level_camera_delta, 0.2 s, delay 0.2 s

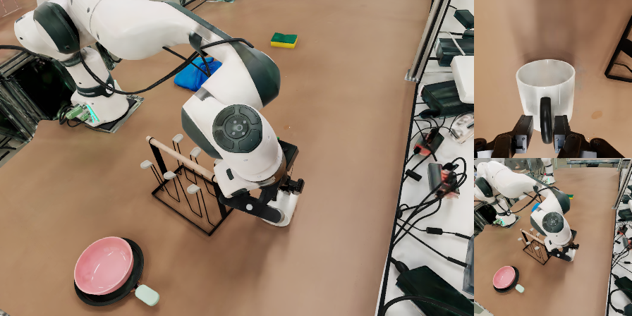R 33 626 441, 18 91 38, -91 0 42, 24. Camera 739, -8 75 65, 99 11 0

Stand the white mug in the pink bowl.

R503501506501499500499
